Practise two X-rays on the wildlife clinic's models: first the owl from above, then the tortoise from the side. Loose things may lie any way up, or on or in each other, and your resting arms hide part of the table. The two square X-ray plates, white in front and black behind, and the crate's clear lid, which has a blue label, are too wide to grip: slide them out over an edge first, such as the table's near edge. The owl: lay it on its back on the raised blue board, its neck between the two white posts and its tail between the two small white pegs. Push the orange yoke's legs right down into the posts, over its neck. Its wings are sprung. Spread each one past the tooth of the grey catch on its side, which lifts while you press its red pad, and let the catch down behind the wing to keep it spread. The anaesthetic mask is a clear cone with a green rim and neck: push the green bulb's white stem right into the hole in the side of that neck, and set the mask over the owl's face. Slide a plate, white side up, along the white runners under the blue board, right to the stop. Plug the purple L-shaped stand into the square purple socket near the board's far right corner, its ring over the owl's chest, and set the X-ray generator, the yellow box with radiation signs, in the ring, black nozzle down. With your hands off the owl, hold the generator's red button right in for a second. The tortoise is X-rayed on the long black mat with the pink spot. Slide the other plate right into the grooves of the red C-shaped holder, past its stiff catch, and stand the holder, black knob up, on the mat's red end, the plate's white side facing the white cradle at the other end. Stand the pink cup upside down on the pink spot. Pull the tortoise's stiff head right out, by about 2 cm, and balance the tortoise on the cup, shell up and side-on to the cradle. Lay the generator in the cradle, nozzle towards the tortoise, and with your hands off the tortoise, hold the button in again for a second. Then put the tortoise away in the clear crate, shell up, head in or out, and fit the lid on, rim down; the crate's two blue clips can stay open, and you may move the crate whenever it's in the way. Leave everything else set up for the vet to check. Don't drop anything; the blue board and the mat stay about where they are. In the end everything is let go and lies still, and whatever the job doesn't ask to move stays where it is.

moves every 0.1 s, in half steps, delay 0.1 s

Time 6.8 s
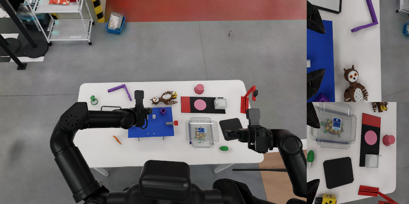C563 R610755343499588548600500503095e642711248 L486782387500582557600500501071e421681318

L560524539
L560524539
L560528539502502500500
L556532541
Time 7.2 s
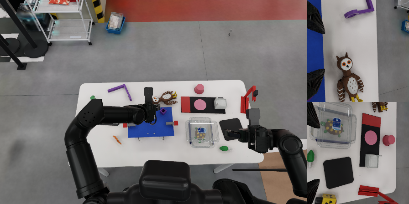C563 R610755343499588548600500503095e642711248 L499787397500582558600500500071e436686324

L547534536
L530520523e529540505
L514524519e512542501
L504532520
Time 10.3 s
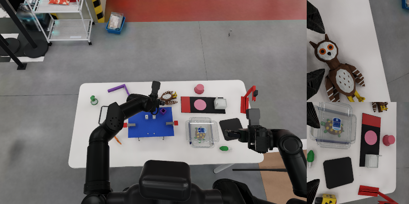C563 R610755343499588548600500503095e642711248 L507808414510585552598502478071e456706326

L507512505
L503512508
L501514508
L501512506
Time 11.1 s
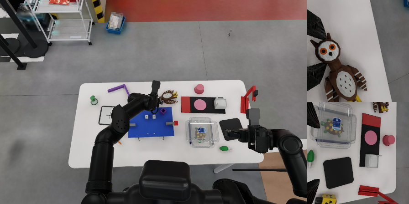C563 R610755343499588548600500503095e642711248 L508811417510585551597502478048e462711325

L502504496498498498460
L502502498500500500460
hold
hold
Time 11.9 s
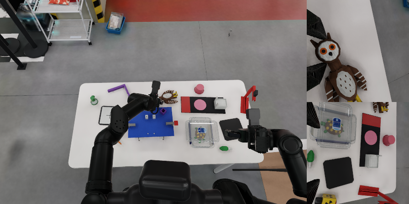C563 R610755343499588548600500503095e642711248 L508811417510585551598501478048e461712324

hold
L500490498
L500476496
L500466500
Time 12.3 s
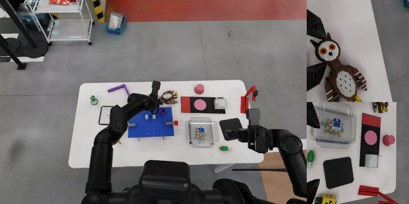C563 R610755343499588548600500503095e642711248 L508811415510586550598501478048e460711325

L499456510
L497464514
L499478512
L499486510
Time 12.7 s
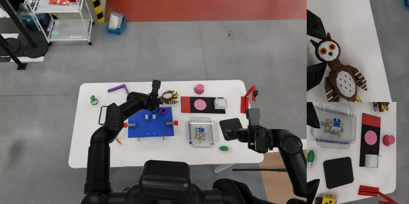C563 R610755343499588548600500503095e642711248 L508807414510586550597501478048e457708325

L497488512
L497486514
L497486514
L499490510
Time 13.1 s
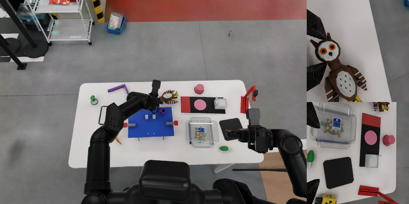C563 R610755343499588548600500503095e642711248 L508806415510586550598501478048e457708325

L499494506
L498496504
hold
hold
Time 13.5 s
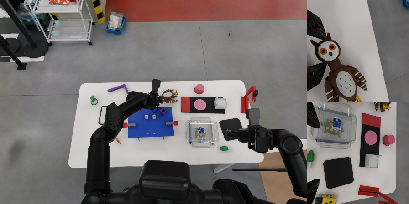C563 R610755343499588548600500503095e642711248 L508806416510586551598501478048e456707326

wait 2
L497456492500516500490
L494410482498532500490
L491382485500536500490
L491380485502536500490
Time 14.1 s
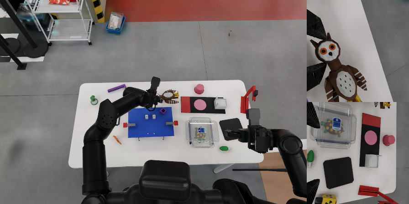C563 R610755343499588548600500503095e642711248 L508795413518586548594501465048e450699326

L492408479500538500490
L490428479500538500490
L488460477498536502490
L488476475498536502490
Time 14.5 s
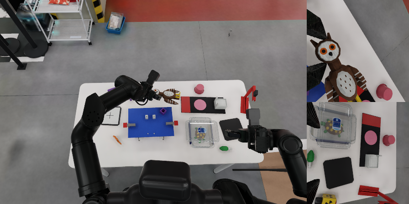C563 R610755343499588548600500503095e642711248 L507778409531586542580500441048e441686325

L488492475498538502490e477488494
L486500475498538502490e477494494
L490502475498536500490
L491502473498536500490
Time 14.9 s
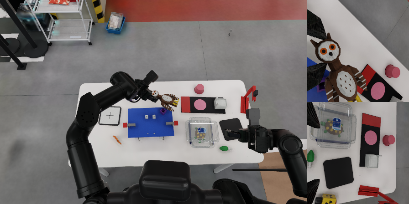C563 R610755343499588548600500503095e642711248 L505775405540586531561500421048e437683324

L488502475498536500490
L488504475498536500490
L488506477498536500490
L488506477498536500490
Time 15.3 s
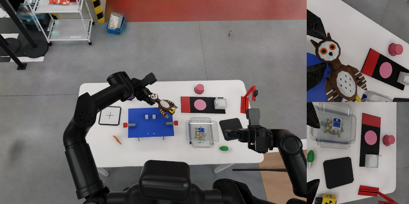C563 R610755343499588548600500503095e642711248 L504775400547586518537499407048e434681323

L486504477498536500490
L486504477498536502490
L486508477498534502490
L488510477498536500490
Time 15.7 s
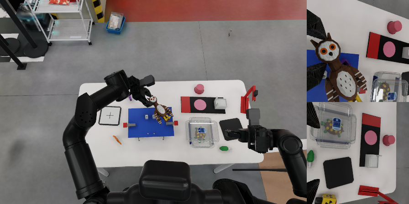C563 R610755343499588548600500503095e642711248 L502774395550586504511499401048e434682323

L488518475498536500490
L488524477498536500490
L492528477496534500490
L492528481498526500490
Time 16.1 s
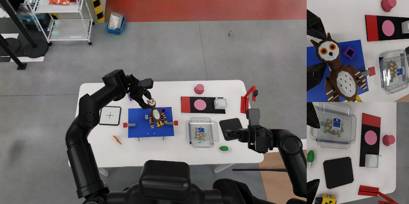C563 R610755343499588548600500503095e642711248 L500776391550586490483498401048e435686324

L493526485498520500490
L495518488498512502490
L497516492498510502490
L497514488498512500490
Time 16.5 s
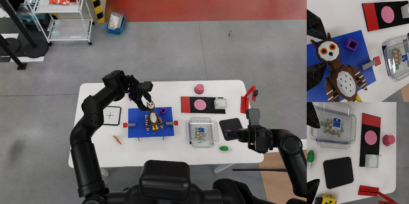C563 R610755343499588548600500503095e642711248 L498780389548586484471498404048e438691325

L497518488498514500490
L497518488498514500490
L499518488498514500490
L499512492498508500490
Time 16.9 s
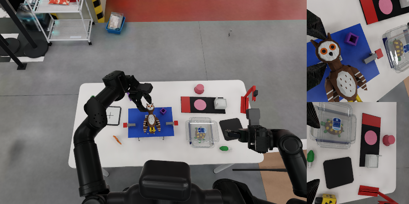C563 R610755343499588548600500503095e642711248 L498781387546586479462498408048e440695325

L502508496
L502504498
L502504496
L502504496
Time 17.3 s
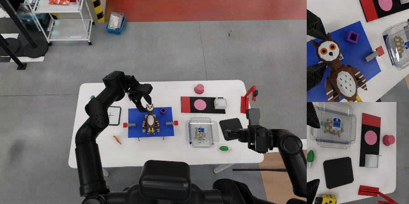C563 R610755343499588548600500503095e642711248 L497783386545586477459497409048e442697326

L502502498
hold
hold
hold
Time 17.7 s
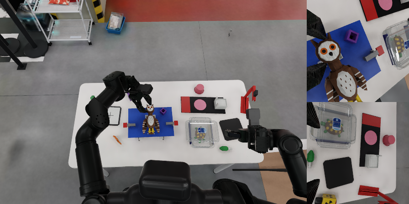C563 R610755343499588548600500503095e642711248 L497783386545586477458497409048e442697326

hold
L498514504
L497526506502502500490
L498524502
L500520500
L500516502
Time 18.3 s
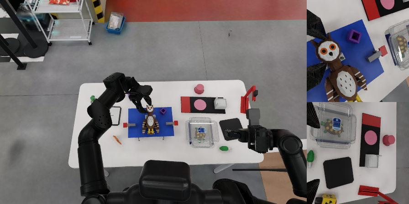C563 R610755343499588548600500503095e642711248 L497787387545586477458498409048e444701326

L500518500
L500516500
L500512500
L500510498
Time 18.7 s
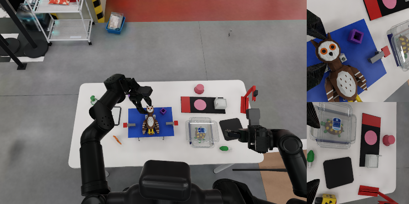C563 R610755343499588548600500503095e642711248 L497790387545586477458498409048e446704326

L500510500
L500510500
L500512500e496512496
L500508498
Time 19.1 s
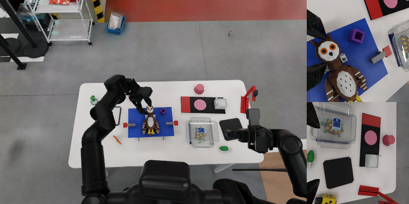C563 R610755343499588548600500503095e642711248 L497791387544587477458498409048e447705325

L502504496
L500504496
L500504496
L500504496
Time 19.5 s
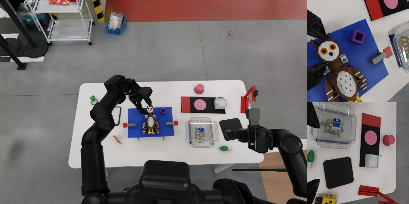C563 R610755343499588548600500503095e642711248 L497792387545586478458498409048e446706325

L500504496
L500504496
L500504496
L500504496
L500504496
L500502496
L500502496
L500502496
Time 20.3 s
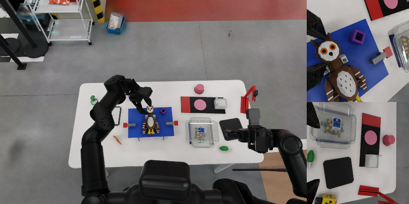C563 R610755343499588548600500503095e642711248 L497792387545586477458498409048e446706325

L500504498
hold
hold
hold
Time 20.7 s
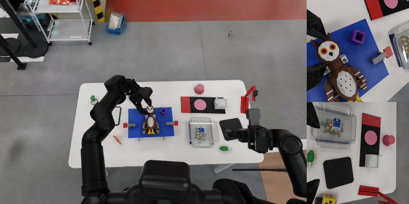C563 R610755343499588548600500503095e642711248 L497792387545586477458498409048e447706325

hold
L500502496
L500504496
L500502496500500500515
L498502498500500500515
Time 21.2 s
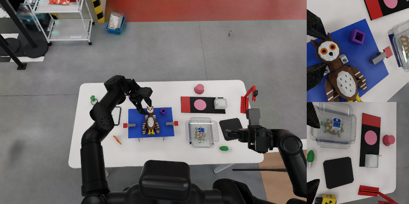C563 R610755343499588548600500503095e642711248 L497792387545586477458498409048e446706325

L498502498500500502514
L498502500500500502507
hold
hold
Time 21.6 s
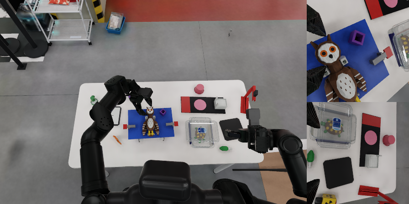C563 R610755343499588548600500503095e642711248 L498792387545586477458498409061e446706325

hold
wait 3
L485466509
L469432517
L449436511502502498500
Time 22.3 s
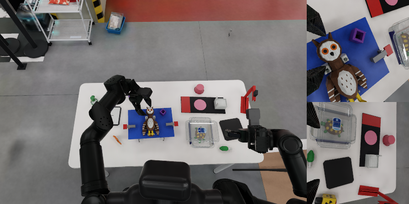C563 R610755343499588548600500503095e642711248 L495790386544587476457496410061e444705325

L439460495504506498500
L449484487502506498500
L452494484502508498470
L448502477502510498470
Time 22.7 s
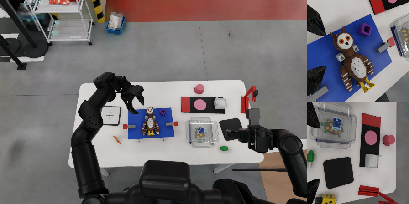C563 R610755343499588548600500503095e642711248 L484784384543587475453497412059e435700324

L437508472502510500476
L460502484502506500491
L463500485502506498500
L452504478504508498500
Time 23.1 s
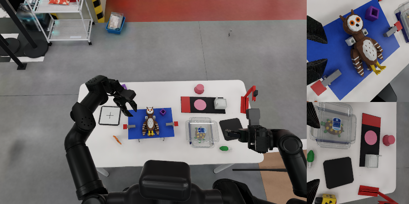C563 R610755343499588548600500503095e642711248 L474786379541587472447497415032e428700321

L433510474502508498500
L462502483502506498500
L465504485502506500500
L452508476502510498500
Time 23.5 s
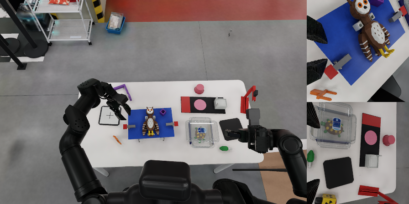C563 R610755343499588548600500503095e642711248 L464789374540587470442498418032e423701319

L435510474502508498500
L459508486
L463504485502506500500
L452506478502510498500
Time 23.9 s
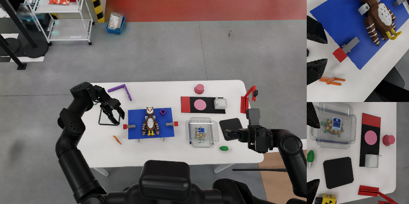C563 R610755343499588548600500503095e642711248 L455791368538587468437499422032e418702316

L433512472502508500500
L459508486
L465508485502506498500
L456514476502510498500
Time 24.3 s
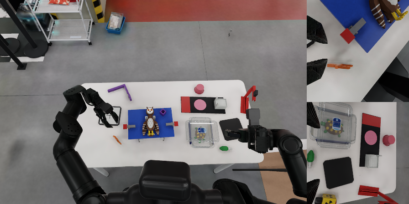C563 R610755343499588548600500503095e642711248 L444793363535587466432499426032e415705314

L445520473502508498500
L465510485
L493518493
L509524493
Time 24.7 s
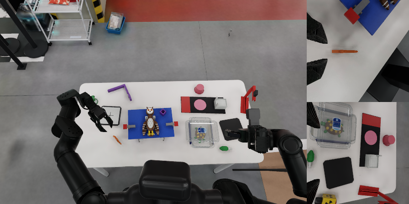C563 R610755343499588548600500503095e642711248 L436797358534587464428499430032e415709313

L511526489
L507520491
L506514495
L506510497
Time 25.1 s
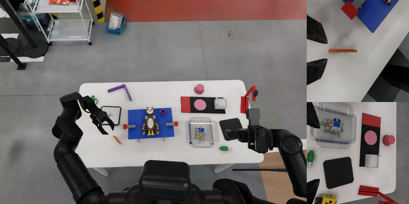C563 R610755343499588548600500503095e642711248 L438803355534587464428499430032e414710312

L506510499
L506510499
L504510500
L506508499
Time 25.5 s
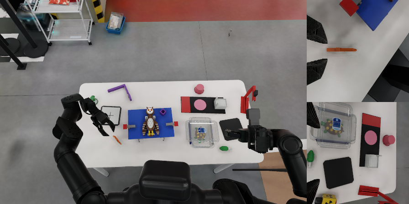C563 R610755343499588548600500503095e642711248 L438805354534587464428499430032e414711312

L506504503
L505498506
L503496508
L505494508
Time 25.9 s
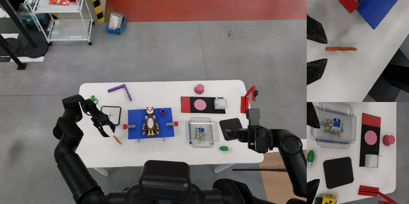C563 R610755343499588548600500503095e642711248 L439807353534587464429499430032e414711312

L505494508
L505494508
L503494506
L503496506
L500498504
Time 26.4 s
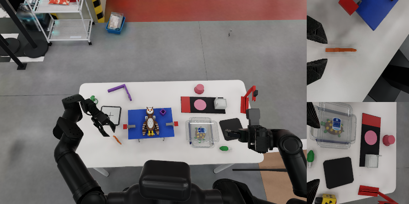C563 R610755343499588548600500503095e642711248 L439806354535587464429500430032e414711312

hold
hold
hold
L507518493500502500500
L513532489
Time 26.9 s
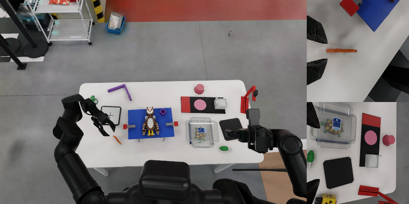C563 R610755343499588548600500503095e642711248 L439807354535587465429500430032e414711312

L513534487
L507528489500502502500
L501520494
L503516494
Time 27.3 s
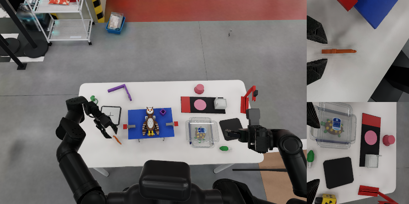C563 R610755343499588548600500503095e642711248 L442812352534587465428501431032e416714312

L503516494
L503516492
L503516494
L503516494
